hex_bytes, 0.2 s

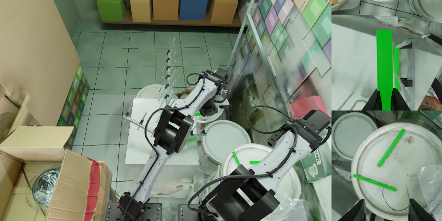R 422 676 283, 33 91 26, 61 1 -79, 40. L 184 784 495, 6 100 8, 28 6 -96, 12. Camera 1839, 1 84 54, 100 -1 0

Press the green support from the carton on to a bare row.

8008008008008008009758027FF7FA805806800FFF
